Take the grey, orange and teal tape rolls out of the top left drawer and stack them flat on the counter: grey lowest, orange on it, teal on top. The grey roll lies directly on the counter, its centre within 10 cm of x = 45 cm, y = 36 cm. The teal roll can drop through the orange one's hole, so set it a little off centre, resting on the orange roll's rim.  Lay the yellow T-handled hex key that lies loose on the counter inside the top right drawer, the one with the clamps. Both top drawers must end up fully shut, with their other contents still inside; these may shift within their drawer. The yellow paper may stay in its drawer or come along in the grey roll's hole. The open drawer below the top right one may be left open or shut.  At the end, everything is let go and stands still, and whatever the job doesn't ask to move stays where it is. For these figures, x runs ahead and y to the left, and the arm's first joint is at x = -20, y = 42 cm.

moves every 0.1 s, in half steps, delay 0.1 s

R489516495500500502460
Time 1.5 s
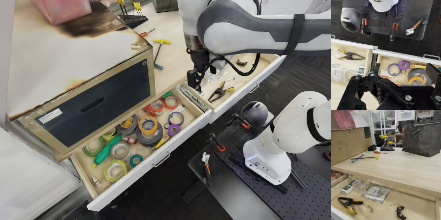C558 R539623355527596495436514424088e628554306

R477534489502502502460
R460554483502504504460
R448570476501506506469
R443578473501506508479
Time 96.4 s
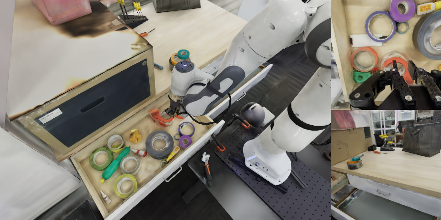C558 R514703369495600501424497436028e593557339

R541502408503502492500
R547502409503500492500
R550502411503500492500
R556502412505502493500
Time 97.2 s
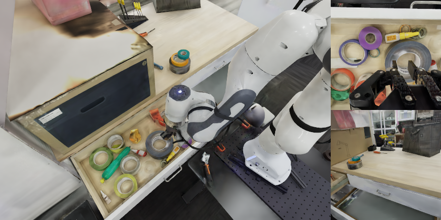C558 R510703338496600500424497435028e592556331

R565504423505504494500
R565506425505504494500
R565506427505504494500
R563506429505504494500
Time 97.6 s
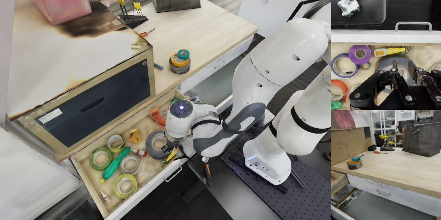C558 R511703322497600500424497435028e593555327

R562506431505504494500
R562506435505504494500
R559512438505504494500
R557518440505504494500
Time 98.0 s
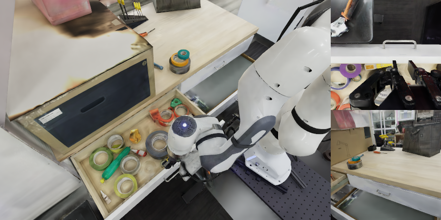C558 R513703306497600499424497435028e593555323

R553536456505502494500
R550554469507502495500
R544574487505502494500
R538588498501502492500
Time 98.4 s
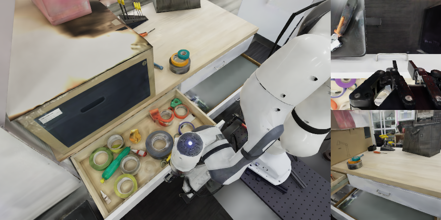C558 R515705295496600501424497435028e591556322

R533602510499502492500
R529612513499502492500
R531596514499502492500
R531590512499502492500
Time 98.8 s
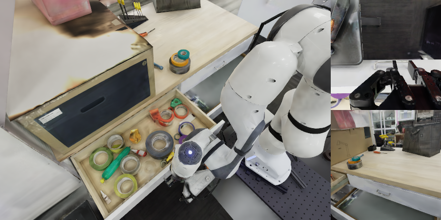C558 R515716294496600501423497436028e579561327

R529580509501500492500
R527570511
R527560511
R527550511
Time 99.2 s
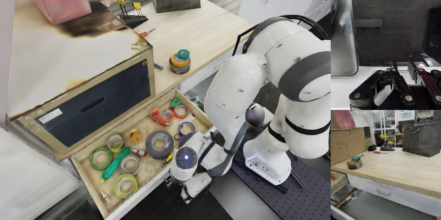C558 R516727294498600501423499436028e568568327

R529542513
R528534515
R530530516
R530524516
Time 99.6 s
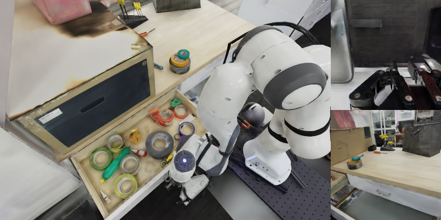C558 R515733293498600501423499436028e562572325

R531522514
R531522514
R531520514
R530516516
